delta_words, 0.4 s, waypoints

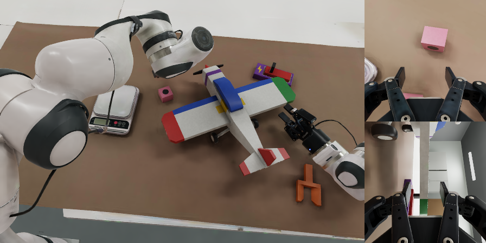R 366 772 481, -58 0 82, 0 -100 0, 50. L -48 799 669, -33 86 38, 87 12 47, 69. Camera 856, 2 87 49, 100 -2 0

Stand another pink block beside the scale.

R right 0 tipaway 0 close 1 L left 10 up 2 away 23 tipaway 17 cw 13 close 1
